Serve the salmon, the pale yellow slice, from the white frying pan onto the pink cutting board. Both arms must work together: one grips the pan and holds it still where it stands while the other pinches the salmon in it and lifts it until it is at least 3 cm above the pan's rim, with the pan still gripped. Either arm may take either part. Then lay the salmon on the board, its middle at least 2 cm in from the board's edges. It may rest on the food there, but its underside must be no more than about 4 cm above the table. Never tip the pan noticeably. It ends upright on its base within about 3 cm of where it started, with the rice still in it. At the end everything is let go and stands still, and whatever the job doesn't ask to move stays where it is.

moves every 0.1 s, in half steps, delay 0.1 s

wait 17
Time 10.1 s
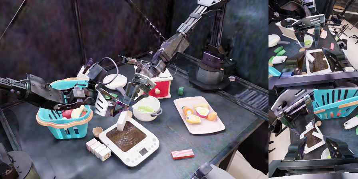C536 R494625401436559450472542586059 L491618395578542547557486419060

R499506508513496506480 L502498501504502506495
R499512516525492513479 L506496500509504509495
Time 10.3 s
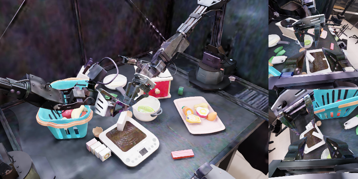C536 R494625401436559450471542586056 L491619395578542547557486419059

R499514534544484519487 L511494499516510520495
R499520546559478524500 L517488499523514527495
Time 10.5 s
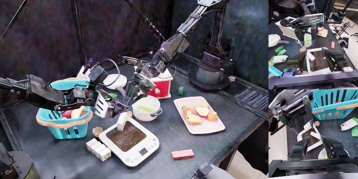C536 R493626404435561454467532589040 L491620395576545547556490418055

R501514553564476522500 L517488499527518532495
R498506556563476519500 L520492498526520536495
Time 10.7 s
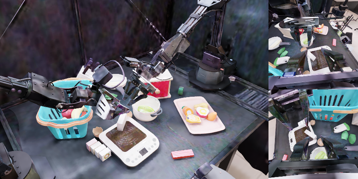C536 R493629409434565462459510591039 L492620394574549546552501415052

R494496555558474515500 L516498501526520536495
R489490553555472512500 L518500504525522538495
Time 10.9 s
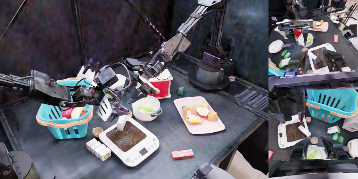C536 R492631414433568470451489586039 L493620394571554545546512412048

R482484555550472508500 L516506508525522538495
R473480554546474507500 L516510510523522539495
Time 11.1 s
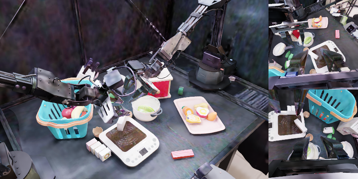C536 R492632419434572477442472577039 L494622393567559545538524411045

R471476554543472504500 L515508513521524537495
R471472549542470501500 L514506515520522536500
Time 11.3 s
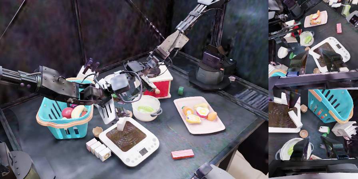C536 R491632425436575482435460565039 L495623394563564545527536411041

R474474552539468496500 L515504518515520532500
R475474551536468493500 L515504520516520533500
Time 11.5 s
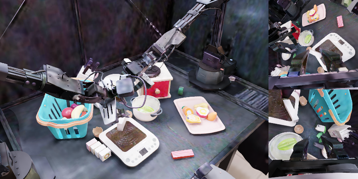C536 R489631430438578487428451550039 L495625395558568544516543411040

R477476551535464491500 L515502524516520533500
R477478551534464488500 L514500528516520535500
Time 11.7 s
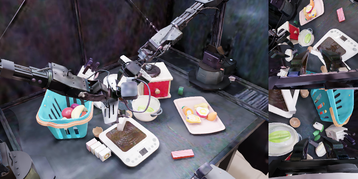C536 R487630435442581490421448533039 L496626396554572543505548413040

R480480552530460485500 L512496534516522535500
R484486554531456483500 L509496537514520534500
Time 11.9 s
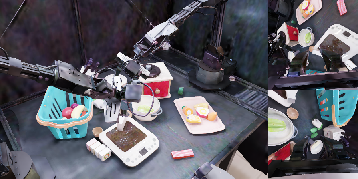C536 R485629440447584493416448516039 L496627399548576543493553415040

R486490554528452478500 L507494542513520536500
R491492552527446475500 L507490549513520536500
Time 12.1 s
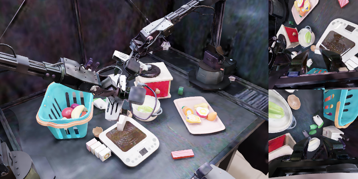C536 R484628445453588494412453497039 L497628401542580543480554418040

R495492553526442473500 L503486560511520535500
R497494554525436470500 L497486566511520537500
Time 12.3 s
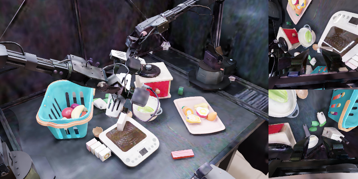C536 R484628451462592495411462476039 L497628404536583543467554423040

R496496549523432470500 L492486573509520537500
R496500549523428468500 L491486577509522537500
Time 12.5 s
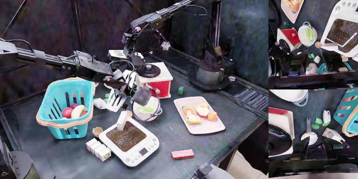C536 R484628456472596496416473453039 L497628409528586543455551427040

R494502542523426468500 L489490583509524537500
R491504539523426470500 L486496586509524535500
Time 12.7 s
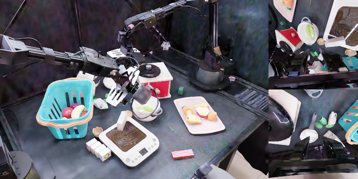C536 R483628460482598498427486433039 L496628415521588543442547433040

R486512535523424470500 L483502589508524534500
R482514534523422470500 L482508593509528535500
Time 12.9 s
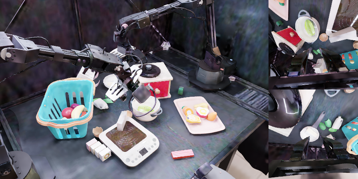C536 R483630464492600503445498416039 L495629422515589543432540439040

R477520530520428471500 L479514588508526532500
R477520524519434475500 L478520585509526530500
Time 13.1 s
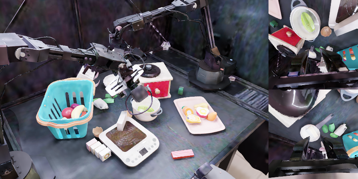C536 R481632466500600509468508406039 L494632429509590543422533447040

R481526519515446480500 L482522574507522523500
R480526515512454483500 L485524564506520519500
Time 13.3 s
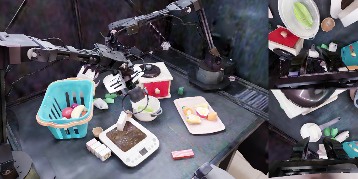C536 R480635469506599515488515402039 L492635435504590544415526454040

R485524508508470488500 L488518549504512512500
R491522503504482493500 L496512537504506506500
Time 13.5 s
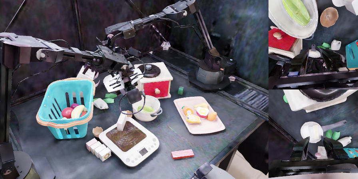C536 R478638470509598519501519402039 L491639439501590544411521459040

R493508496503490499500 L499498523
R494498494 L503488518
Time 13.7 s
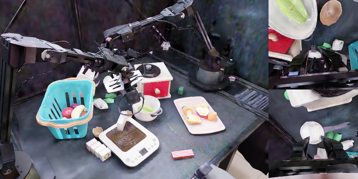C536 R478641471511597521506520402039 L490641441500590544410519461040

R496492494 L501480515
R496490492 L497482514
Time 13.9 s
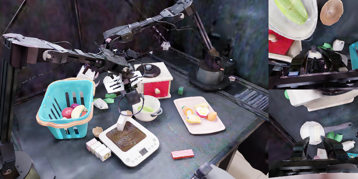C536 R478641471511597521507521402039 L490642441500590544410519461040

R496492492 L498484512
R496490492 L501480511
R496490492 L497482514
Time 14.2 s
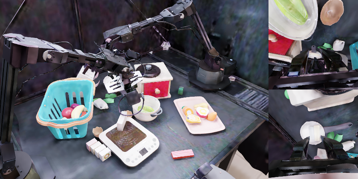C536 R478641471511597521507521402039 L490642442500590544410519461040

R497488491 L498480512
R494488492 L499484508
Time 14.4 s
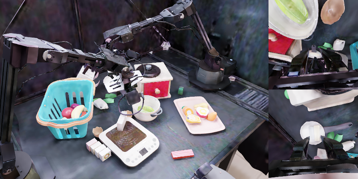C536 R478641471511597521507521402039 L490642442500590544410519461040

R496490492 L499486508
R496490492 L499484508
R497490491 L500484506
R496490492 L500484506
R496490494 L499484508
R496488492 L499484508
R496490492 L500486506
R496490492 L501486504
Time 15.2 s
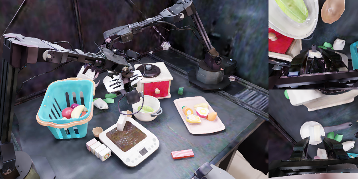C536 R477641471511597521507521402039 L490642442500590545410519461040

R498492493 L503484505
R497494495 L498486506
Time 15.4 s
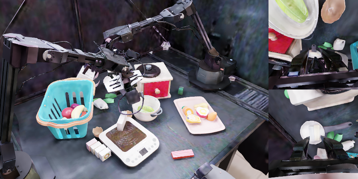C536 R477641471510597521507521402039 L490641443500589545410519461040

R498492493 L503486503
R498492493 L501486504
R498492493 L500486506
R499494491 L500486506
R498492493 L501488504
R500494494 L501486504
R499492496 L501488504
R500494494 L499488504
R498494493 L499490502
R500494494 L502488501
R499494496 L501490503
R497494495 L499490502
R499496496 L502488501
R499492496 L499490502
R500492494 L501492503
R501494496 L502490501
R497494495 L500490500
R499494496 L499490502
R499494496 L501490503
R499494496 L499492502
R500494494 L501490503
R502500494 L503502505
R504506495499496502500 L502514513
R504514495 L503526518
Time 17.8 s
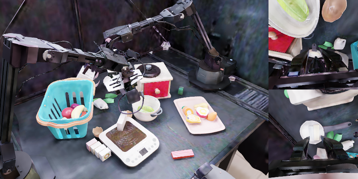C536 R477641471510597521508520402039 L490641443500589545410520461040

R506518496 L501544517
R505520497 L501542517
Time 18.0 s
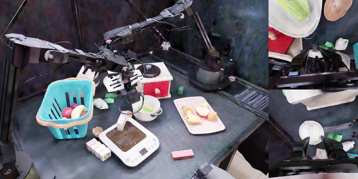C536 R477643471509597521508520402039 L490643445501589546410520462040

R505526497 L498540512
R503532497 L499528508
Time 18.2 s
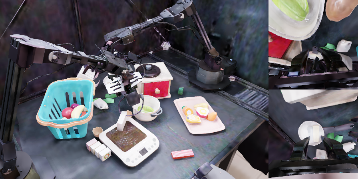C536 R477644471509597521509520402039 L490646446501589546410520462040

R503534497 L501520504
R503524497 L499514502
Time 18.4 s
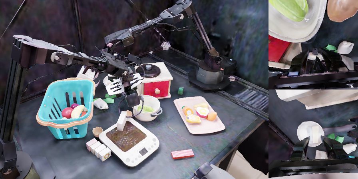C536 R477647471508597521509520402039 L491648446501589546410520462040

R505520497 L498512499500498500495
R507522498 L500508500500498500495
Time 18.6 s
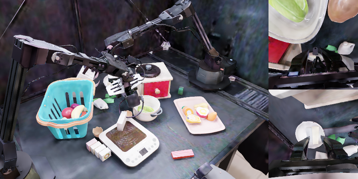C536 R477649471508597521509520402039 L491648447501589546410520462039

R506522496 L498510499499498502495
R506518496 L498510499497498501495
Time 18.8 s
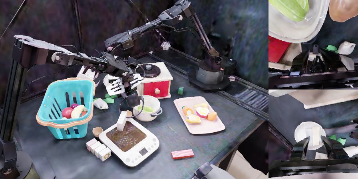C536 R477650471508597521509520402039 L491648447501589546410521462035

R507518498 L499508496497500501495
R508522496 L501508498498500499495
